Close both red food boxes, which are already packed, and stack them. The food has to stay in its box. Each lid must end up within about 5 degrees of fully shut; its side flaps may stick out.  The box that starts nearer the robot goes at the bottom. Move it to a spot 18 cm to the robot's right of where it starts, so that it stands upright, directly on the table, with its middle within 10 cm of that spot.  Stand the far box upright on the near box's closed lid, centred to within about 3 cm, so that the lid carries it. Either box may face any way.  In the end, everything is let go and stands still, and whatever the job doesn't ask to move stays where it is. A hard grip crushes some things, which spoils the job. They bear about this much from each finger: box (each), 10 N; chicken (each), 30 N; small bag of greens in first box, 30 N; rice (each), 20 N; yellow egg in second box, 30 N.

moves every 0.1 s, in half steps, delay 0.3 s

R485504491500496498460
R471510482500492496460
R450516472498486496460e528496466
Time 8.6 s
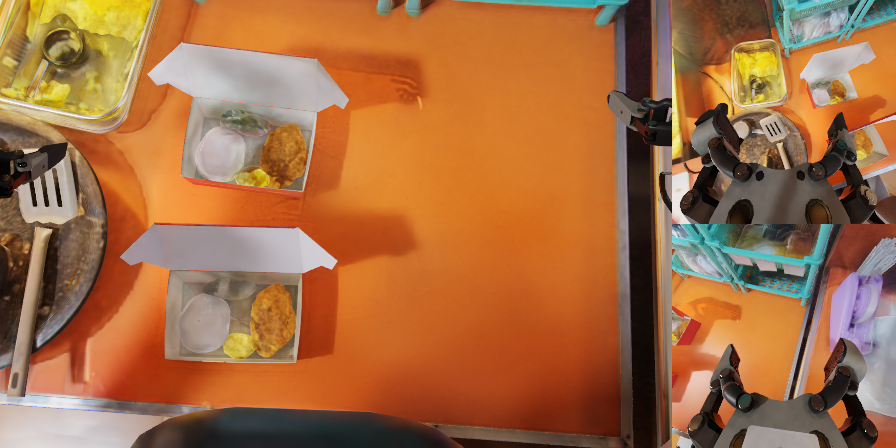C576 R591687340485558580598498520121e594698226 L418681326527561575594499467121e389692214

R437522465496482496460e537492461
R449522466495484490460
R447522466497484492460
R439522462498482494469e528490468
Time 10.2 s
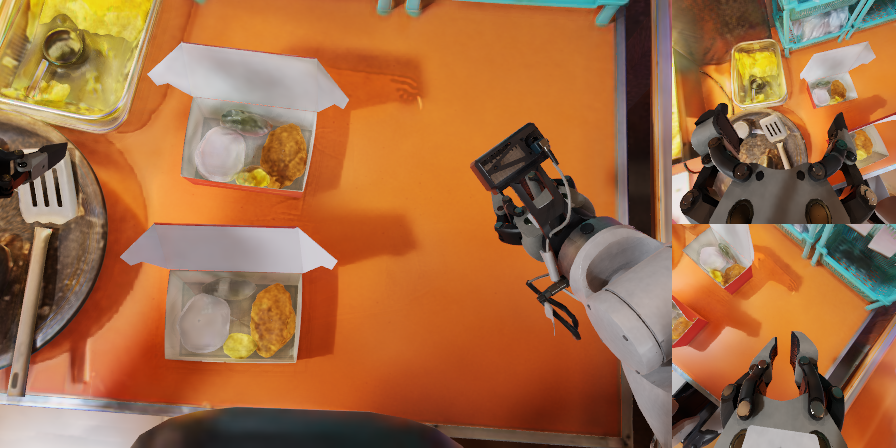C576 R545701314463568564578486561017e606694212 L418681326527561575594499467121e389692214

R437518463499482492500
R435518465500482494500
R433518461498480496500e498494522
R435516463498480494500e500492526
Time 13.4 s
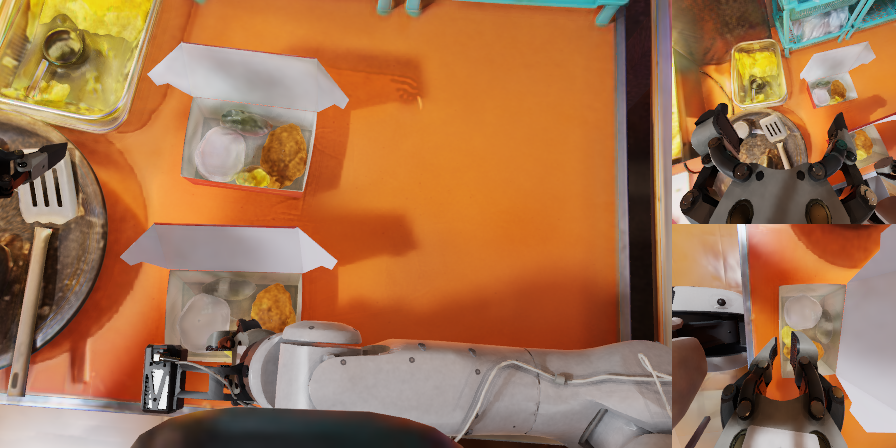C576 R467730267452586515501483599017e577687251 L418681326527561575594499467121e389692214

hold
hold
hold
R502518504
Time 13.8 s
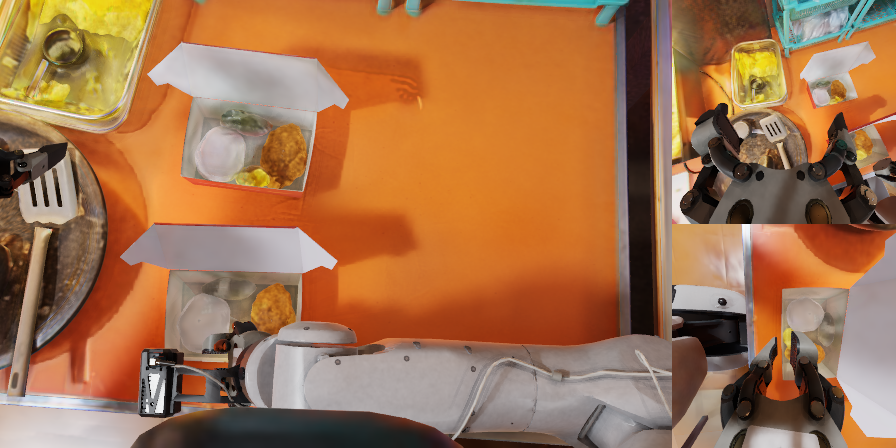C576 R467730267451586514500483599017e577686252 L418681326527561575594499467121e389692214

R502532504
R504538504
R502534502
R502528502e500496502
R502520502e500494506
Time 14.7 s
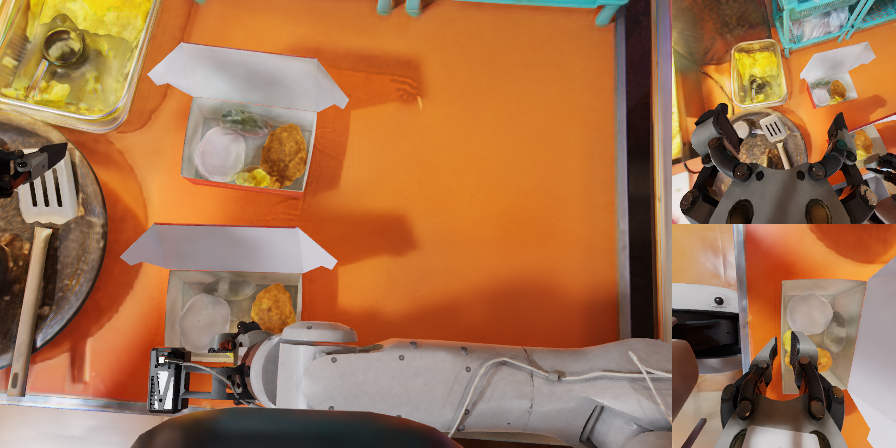C576 R467738268451586514500484599017e578687251 L418681326527561575594499467121e389692214

R500516502
R500510500500500498488
R500506500500500498488
R498500498500500500494
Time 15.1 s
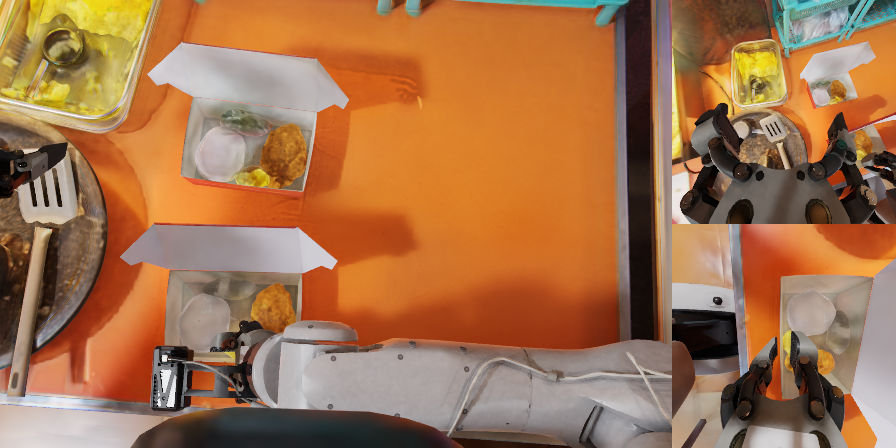C576 R467741268451586514500484599017e578687251 L418681326527561575594499467121e389692214

hold
hold
hold
hold
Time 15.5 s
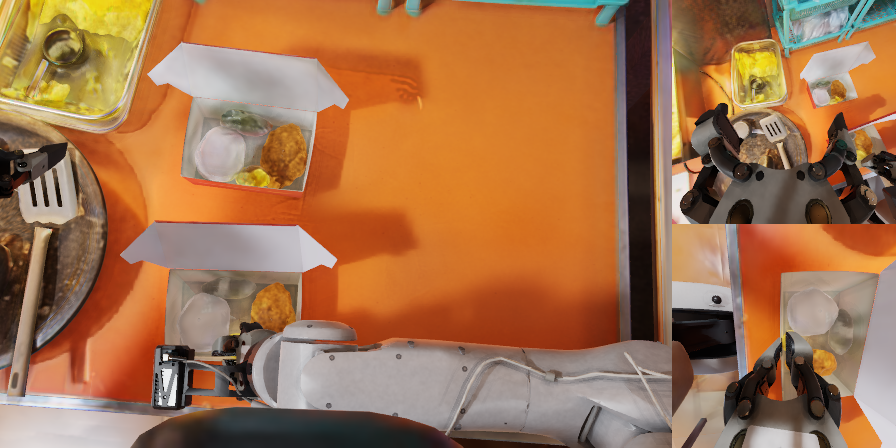C576 R468742268452587514500484599004e578687251 L418681326527561575594499467121e389692214

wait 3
R506486498
R512470497
R528462502502498502500
R543464507502496502500
R562480503
R575488504502496500500
R568494503
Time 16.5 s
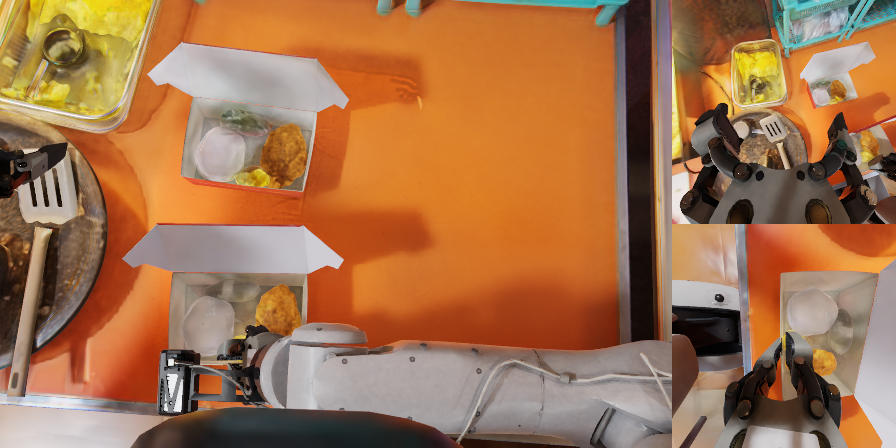C576 R472737267451586513498484599004e583685250 L418681326527561575594499467121e389692214

R569496505502496500500
R572496501500494500500
R579496504
R579496504502498500500
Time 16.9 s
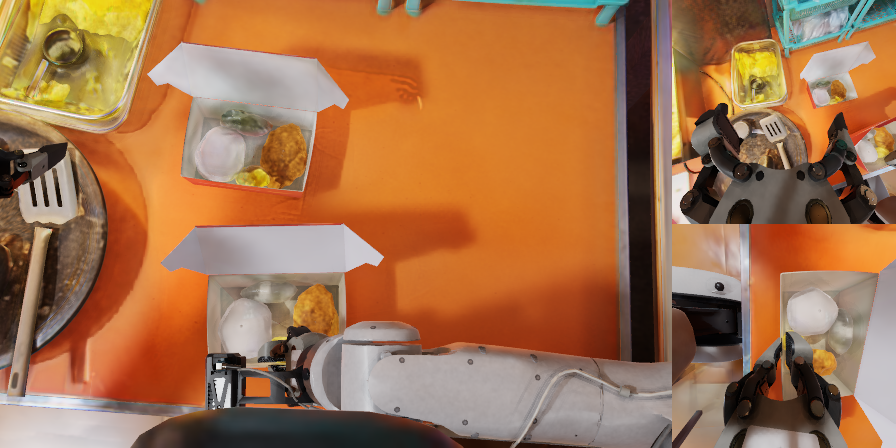C576 R485736266451586511494484598004e595681245 L418681326527561575594499467121e389692214

R578494502502496500500
R577496504502496500500
R565498507
R553502506502498498500e533484459
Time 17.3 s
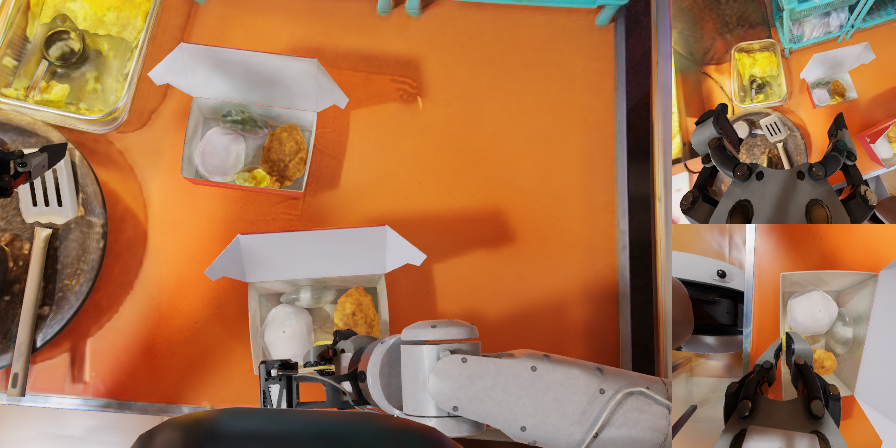C576 R500736264450586509490484598004e607676237 L418681326527561575594499467121e389692214

R542502505
R524500504
R516506503
R510510503
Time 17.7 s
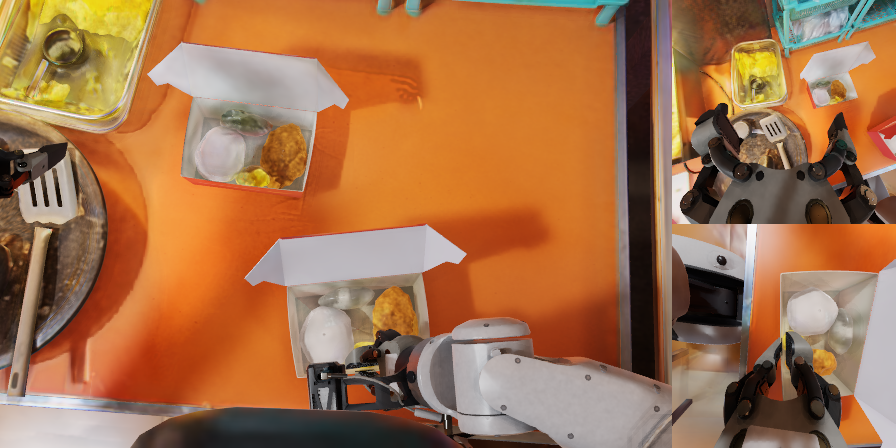C576 R510737265451587508488484598004e614672230 L418681326527561575594499467121e389692214

R510514501
R510514501
R508510501500498500500
R506512504
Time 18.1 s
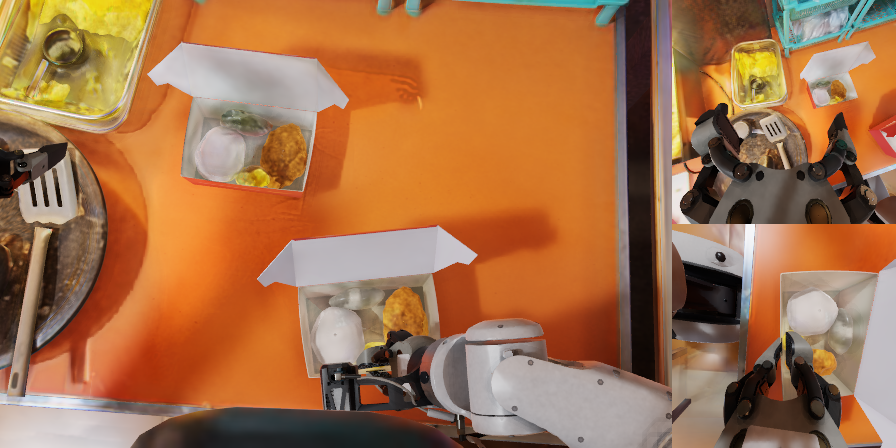C576 R512738265451587508488484598004e616671228 L418681326527561575594499467121e389692214

R504512504
R504510502
R500504502500500500513
R500502502500500500513
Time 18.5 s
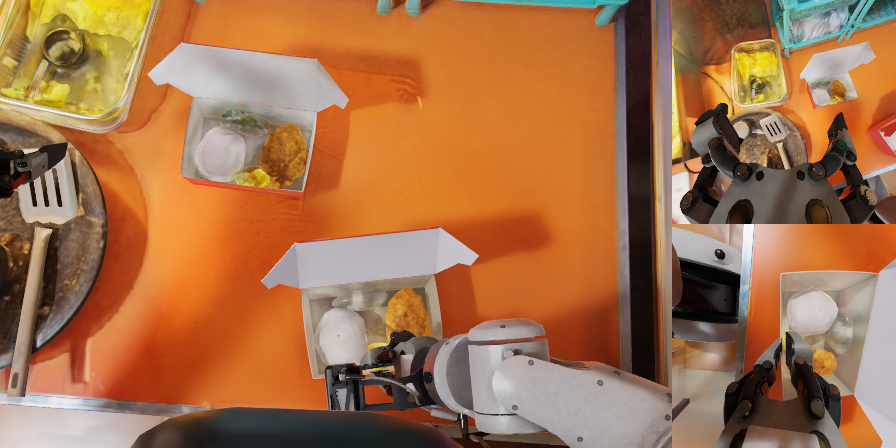C576 R513741265451587508487484598004e616671227 L418681326527561575594499467121e389692214

R502500504500500500509
R502500504
R502500502
hold
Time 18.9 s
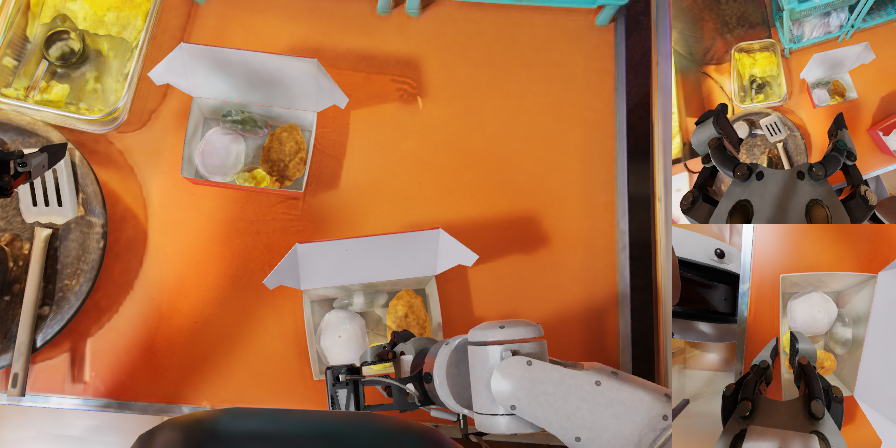C576 R513742265450586508487484598015e616671227 L418681326527561575594499467121e389692214

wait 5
R502474500
R502448496
R499416508498500500540
R498400522492500501540
R495392544490498501531
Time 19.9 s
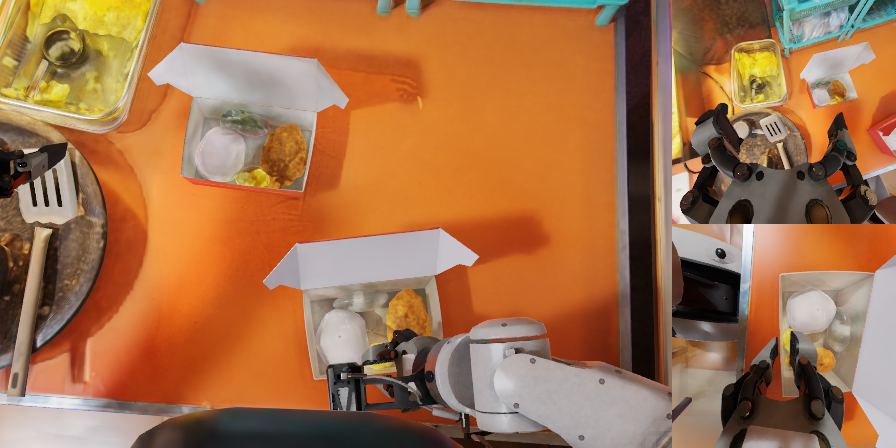C576 R514737264451587507487485598015e616670228 L418681326527561575594499467121e389692214

R494392553488498499512
R493398565488498499500
R489404571486498499500
R488434577492500499500
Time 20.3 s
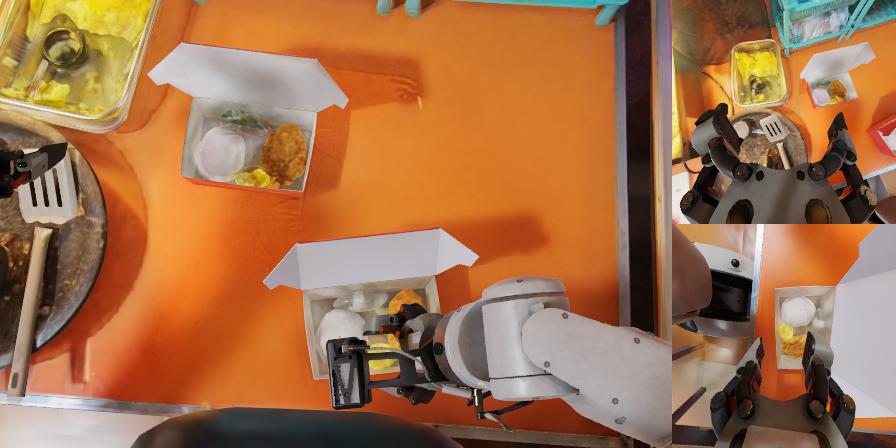C576 R514718269452588497487496599058e615664234 L418681326527561575594499467121e389692214

R486460577
R487476569
R487492569
R487506571e469476536
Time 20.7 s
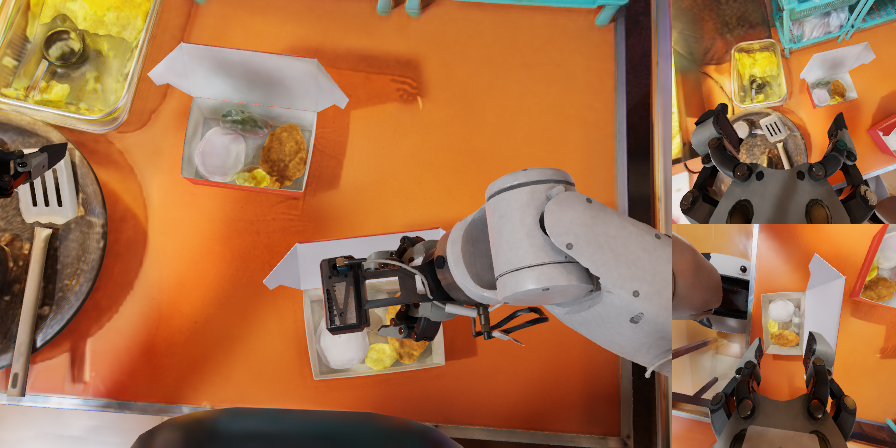C576 R513704284453588491487502599059e609658245 L418681326527561575594499467121e389692214

R490514557e474472530
R497538534
R497562514
R500558476
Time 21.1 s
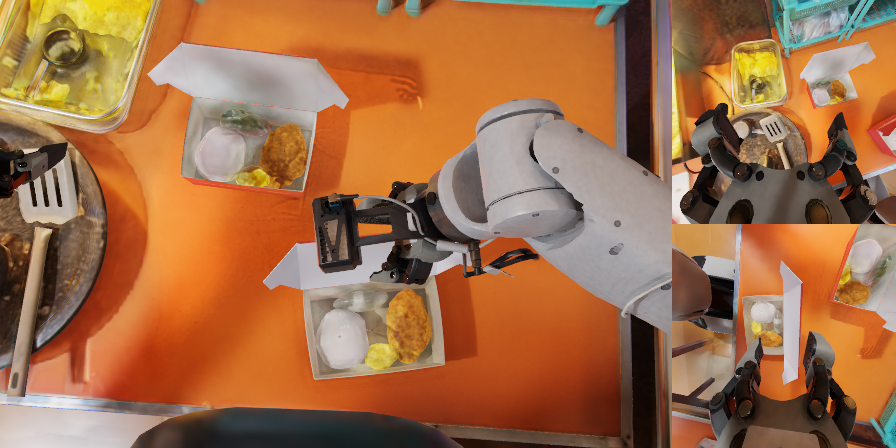C576 R511704297452587491487502599059e604656251 L418681326527561575594499467121e389692214

R502538448
R507514431
R510502425
R507500453
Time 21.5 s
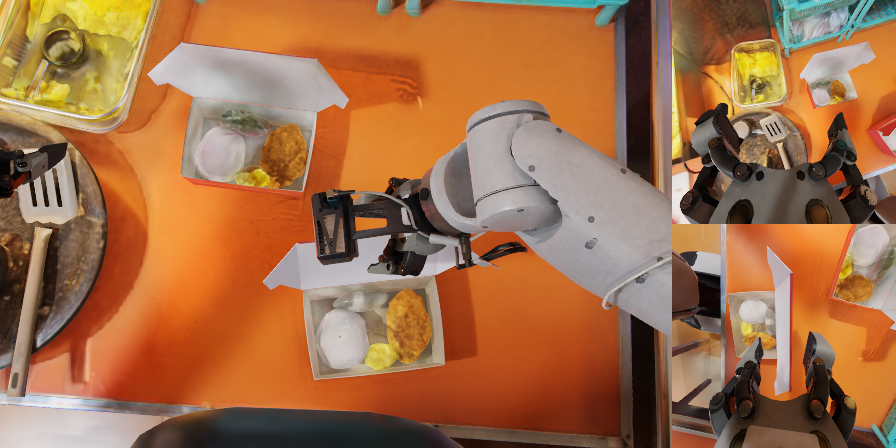C576 R510713295452588492487502599059e604658251 L418681326527561575594499467121e389692214

R506508451
R507514437
R506512445
R508522449
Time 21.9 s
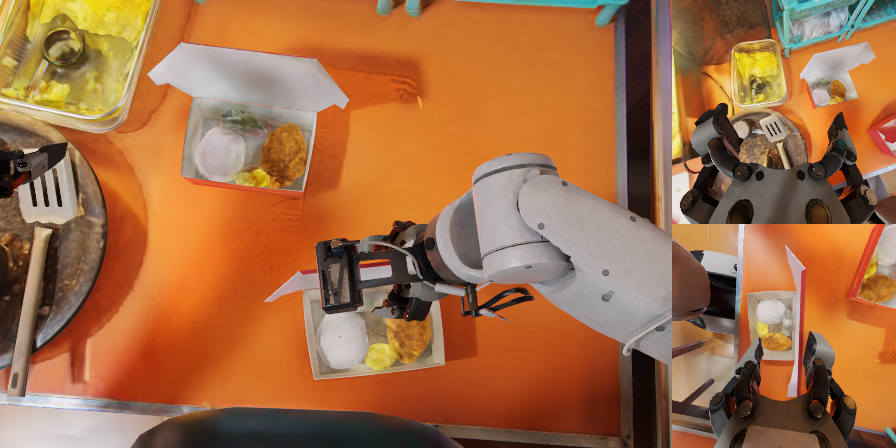C576 R512713284452588492487502599059e609658245 L418681326527561575594499467121e389692214

R508530443
R506528449
R505528462
R504532468
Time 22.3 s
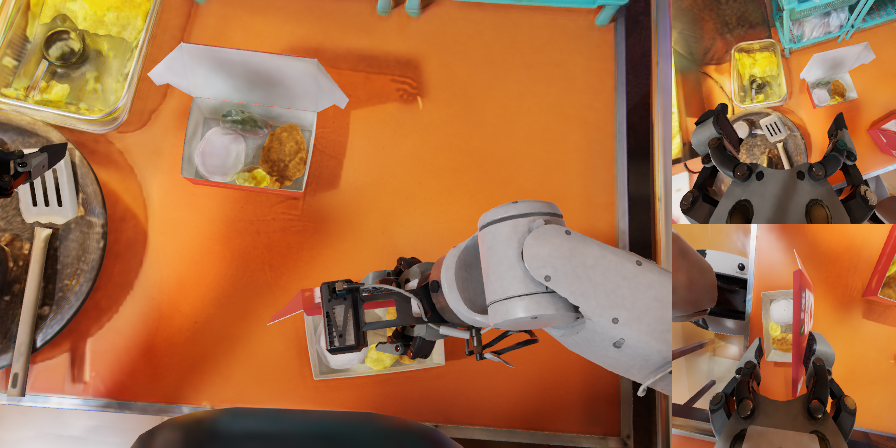C576 R513716273452588492487501599059e613660240 L418681326527561575594499467121e389692214

R503534466
R502524476
R501486488
R500454496
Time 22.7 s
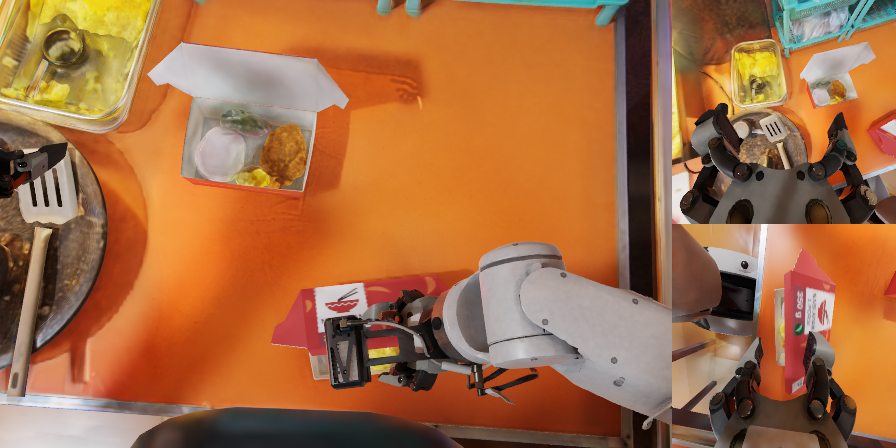C576 R514722267452588492487502599059e615661236 L418681326527561575594499467121e389692214

R498462502
R498486502
hold
hold
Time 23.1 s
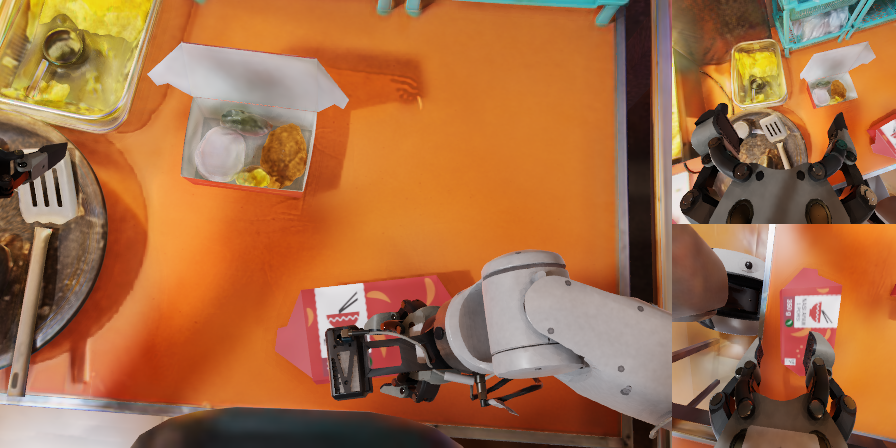C576 R514717266452588492486502599059e616660236 L418681326527561575594499467121e389692214

hold
R485504515500502502460
R470508534502504502460
R458512551504506500470
R452514554506506500489
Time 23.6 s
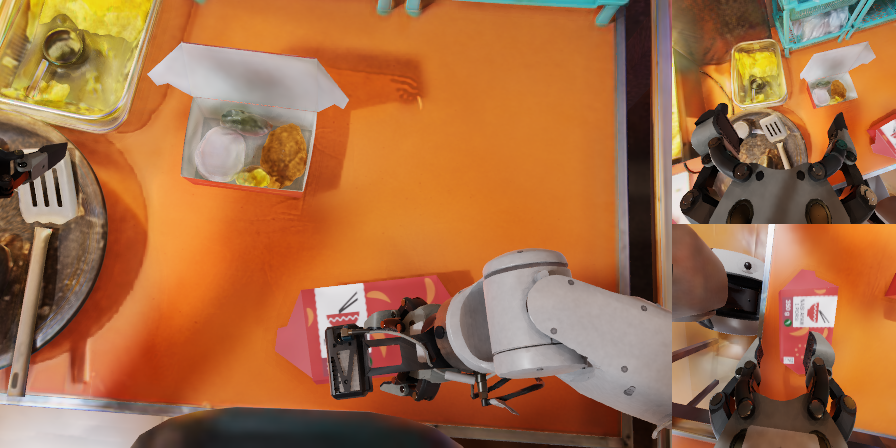C576 R513717267452587492487502599047e614660237 L418681326527561575594499467121e389692214

R450514554506504500500
R466510533
R467510535502504500500
R459514547504506500500
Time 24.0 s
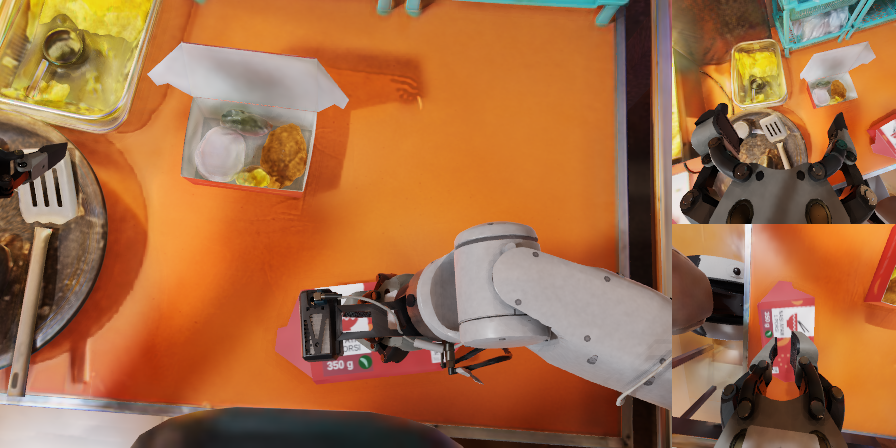C576 R505719278452588498492498600017e608662244 L418681326527561575594499467121e389692214

R450514556506506502500
R465510537
R465512535502504500500
R459514547504504500500e452522526
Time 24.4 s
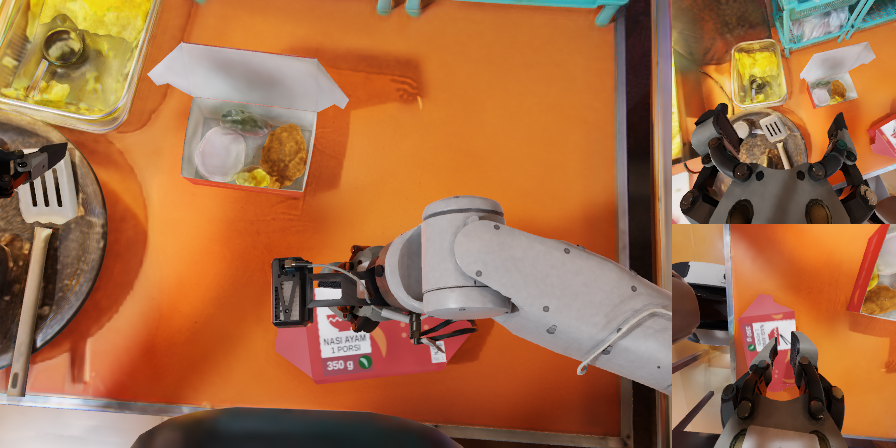C576 R498721287452588502496495600017e601665251 L418681326527561575594499467121e389692214

R450514554506506500500e444524528
R462510533
R462510533502502500500
R458514549504504500500
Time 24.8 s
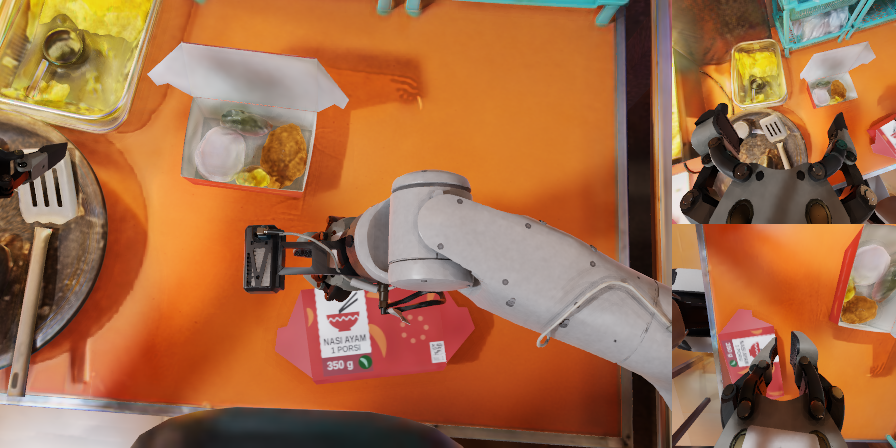C576 R491723297452588507500492600017e593667256 L418681326527561575594499467121e389692214

R450514556506506500500
R465508535
R465508537504504500500
R460512549506506500500
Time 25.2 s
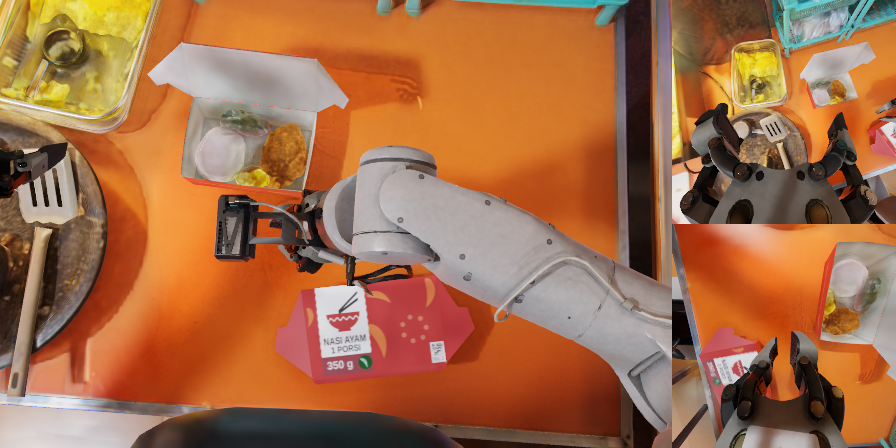C576 R483725306453587510503490599017e584669260 L418681326527561575594499467121e389692214

R456512549506504500500
R465510537504502500500
R470508530502502500500
R476508526502502500500
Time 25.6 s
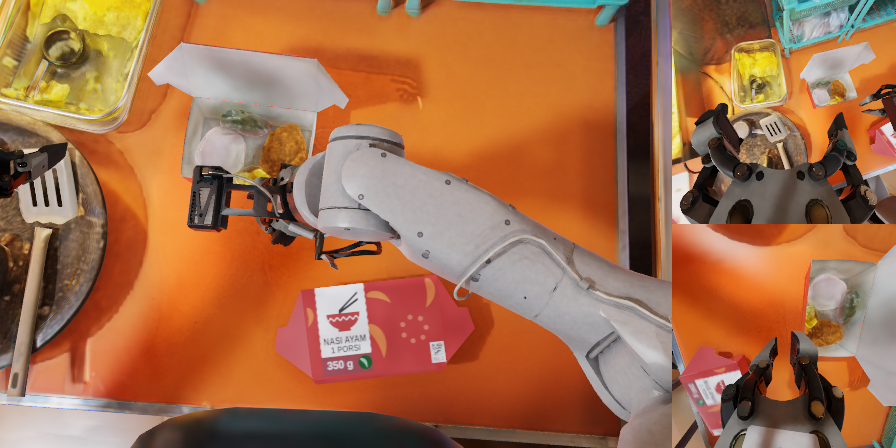C576 R476727315453587515507487599017e575669263 L418681326527561575594499467121e389692214

R478506522504502500500
R483504517
R485504513
R487504513502502500500e482508499
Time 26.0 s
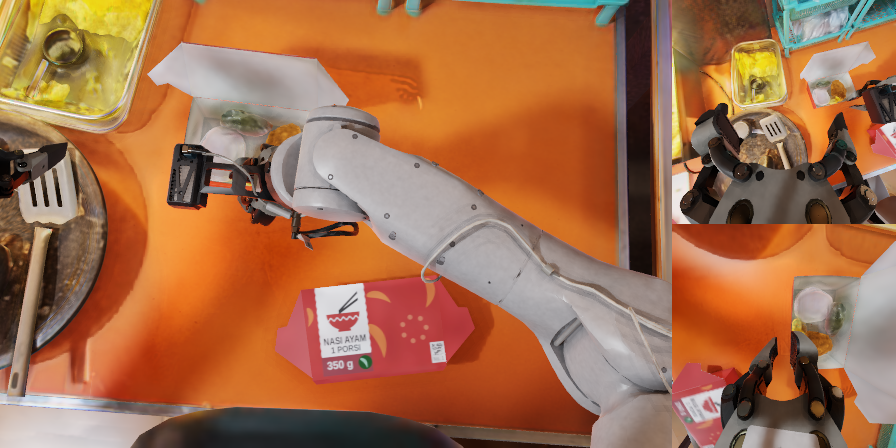C576 R472728320453587517509485599017e568669264 L418681326527561575594499467121e389692214

R489504511
R486504507
R489506509
R491504509
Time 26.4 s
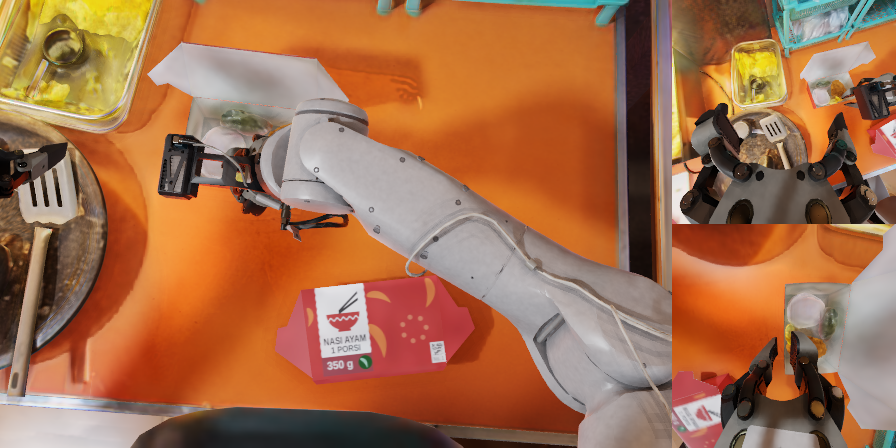C576 R470729323453586519510484598017e564669265 L418681326527561575594499467121e389692214

R494502504
hold
hold
hold
